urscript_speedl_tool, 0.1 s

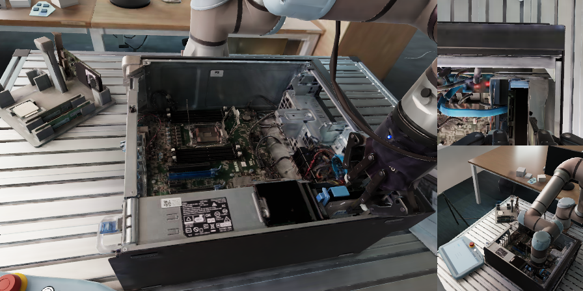R 254 334 211, 0 100 0, 18 0 -98, 25. Camera 493, 10 75 66, 99 -13 0

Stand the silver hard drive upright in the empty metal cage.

speedl(in_tool([0.001, -0.001, -0.005, 0.00, 0.00, 0.00]), a=5)
rq_move(255)
